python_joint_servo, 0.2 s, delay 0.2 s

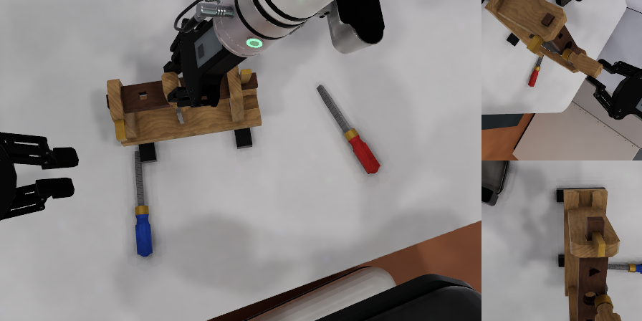R joints 85 70 -152 -81 -68 -47 -20, 383 23 253, 13 48 -87, -96 27 1, 25. L joints -47 -71 106 39 -133 -109 -25, 315 151 351, -22 -87 -44, 47 -49 74, 29. Camera 163 46 923, 17 -7 -98, -41 -91 0
right.servo_j([1.484, 1.228, -2.656, -1.411, -1.185, -0.827, -0.348])
right.gripper.move(0.025)
left.servo_j([-0.826, -1.235, 1.845, 0.680, -2.321, -1.901, -0.433])
left.gripper.move(0.029)

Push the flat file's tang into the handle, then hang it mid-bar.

right.servo_j([1.477, 1.242, -2.644, -1.360, -1.166, -0.850, -0.395])
right.gripper.move(0.000)
left.gripper.move(0.030)
